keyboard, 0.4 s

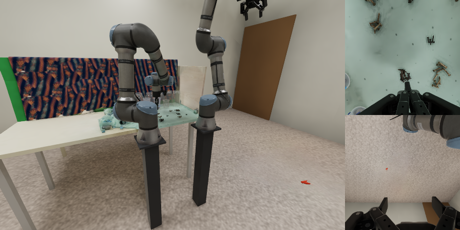R 510 -270 1033, 39 88 29, -52 -5 85, 88. L -143 390 1242, 0 100 0, 8 0 -100, 0. Camera 445, 0 34 94, 100 0 0

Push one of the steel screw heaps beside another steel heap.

L> d94 f5 s1 q2
